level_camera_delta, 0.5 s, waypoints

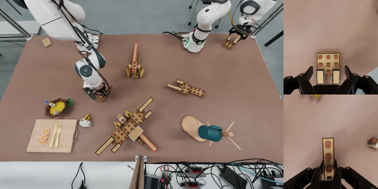R -317 891 331, -1 100 -2, -71 1 70, 32. L 842 852 857, -1 100 1, -77 -1 63, 89. Camera 939, -2 94 34, 100 2 0

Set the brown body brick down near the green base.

R500500501500500500468 L496503489497500500501
